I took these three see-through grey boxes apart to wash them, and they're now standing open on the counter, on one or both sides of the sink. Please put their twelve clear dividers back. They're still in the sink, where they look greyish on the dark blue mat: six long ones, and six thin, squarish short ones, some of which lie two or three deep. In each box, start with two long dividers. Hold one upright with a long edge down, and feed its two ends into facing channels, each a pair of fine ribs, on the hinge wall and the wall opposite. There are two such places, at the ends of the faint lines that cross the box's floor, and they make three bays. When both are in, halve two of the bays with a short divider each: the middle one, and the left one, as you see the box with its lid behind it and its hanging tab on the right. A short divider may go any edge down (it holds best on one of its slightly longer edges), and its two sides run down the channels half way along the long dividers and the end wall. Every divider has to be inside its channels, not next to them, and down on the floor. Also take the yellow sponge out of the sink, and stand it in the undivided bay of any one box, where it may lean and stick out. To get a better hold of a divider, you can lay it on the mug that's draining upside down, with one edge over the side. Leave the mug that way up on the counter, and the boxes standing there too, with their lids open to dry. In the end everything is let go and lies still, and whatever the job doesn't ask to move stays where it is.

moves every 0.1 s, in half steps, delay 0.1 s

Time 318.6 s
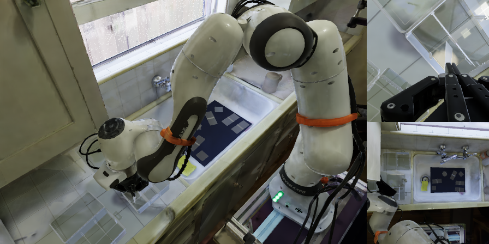C546 R456696348501600500600499506001e544557369

R494524506
R494524504
R494524504
R496518504
R498514506
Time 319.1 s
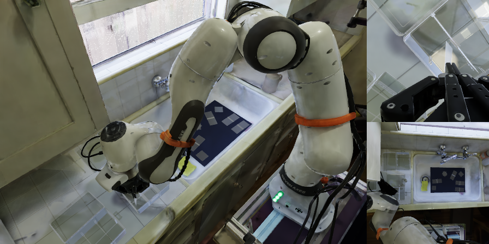C546 R456701349501600499600499508001e542559370

R502508508
R504504512504504502499
R506500512504504502499
R510500512
R512500512
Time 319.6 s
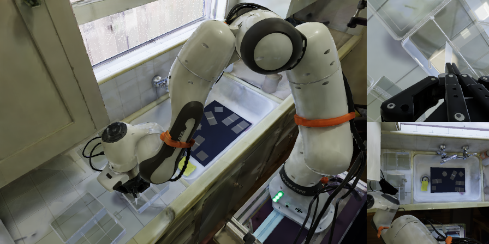C546 R456702350501600499600499507001e542559370

R514500512
R514498510
R512498508
R510496506
R508494504
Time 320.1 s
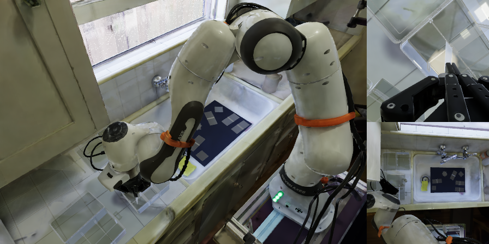C546 R456702351502600500600498507001e542559370

R502492498
R496490492
R492482490
R490474486
R490460488
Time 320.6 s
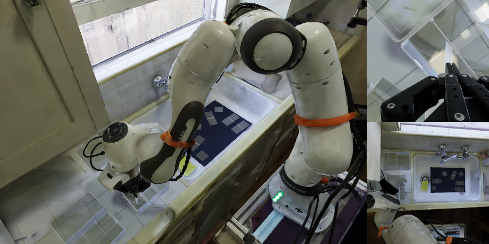C546 R456702350501600500600499507001e542559370

R494450494
R500442498
R508438500502504498499
R510444502502516496499
R512454504502524496499
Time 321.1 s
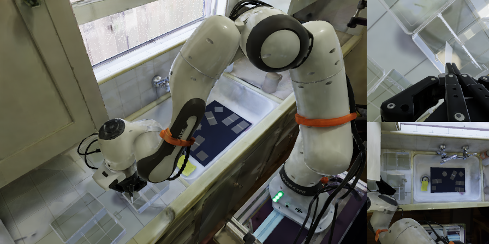C546 R453695348499600500600501507001e544557369

R512468504502538496499
R512478502500548496499
R512486502500556496499
R510488502502558496499
R508488504502560496499
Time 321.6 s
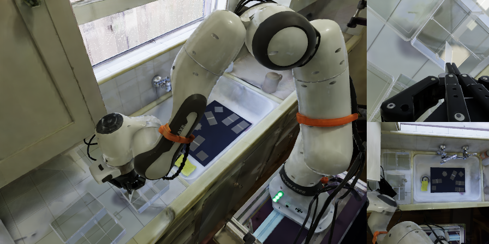C546 R453693349499600499598501481001e545555368

R506486502502560496499
R504486502502560496499
R502486502502560496499
R502486502502560496499
R502486502502560496499
